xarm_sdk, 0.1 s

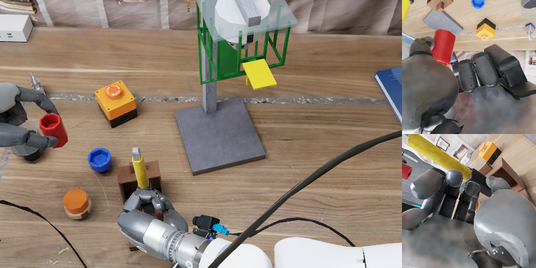R 427 138 128, 97 17 -19, 16 -98 -7, 17, tips -44 -147 236, -46 -177 238, -11 -127 172, 11 -127 167, 23 -134 139. L 448 280 285, 9 -49 -87, 98 20 -1, 31, tips -73 144 220, -73 188 221, -32 148 127, -13 150 125, 2 166 111. Camera -5 -6 892, 60 6 -80, 7 -100 -2
right.set_servo_cartesian([427.4, 137.7, 128.4, -160.0, -78.4, -10.4])
right.set_gripper_position(155)
right.move_thumb(-44.1, -146.5, 236.2)
right.move_index(-46.0, -176.9, 237.7)
right.move_middle(-10.8, -127.4, 172.3)
right.move_ring(10.7, -126.6, 166.5)
right.move_little(22.8, -134.1, 139.5)
left.set_servo_cartesian([448.0, 280.2, 284.8, -179.3, 30.0, 101.6])
left.set_gripper_position(277)
left.move_thumb(-72.6, 144.4, 220.0)
left.move_index(-73.1, 188.2, 221.5)
left.move_middle(-32.2, 148.4, 127.5)
left.move_ring(-12.8, 150.4, 125.0)
left.move_little(1.9, 165.9, 111.4)

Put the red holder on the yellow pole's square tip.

right.set_servo_cartesian([427.4, 137.7, 128.4, -160.0, -78.5, -10.4])
right.set_gripper_position(0)
right.move_index(-45.9, -176.5, 237.6)
right.move_middle(-10.8, -127.4, 172.5)
right.move_ring(10.7, -126.6, 166.7)
left.set_servo_cartesian([443.4, 251.6, 309.2, -180.1, 30.0, 99.3])
left.set_gripper_position(106)
left.move_index(-72.9, 187.5, 221.4)
left.move_middle(-32.2, 148.4, 127.6)
left.move_ring(-12.8, 150.4, 125.1)
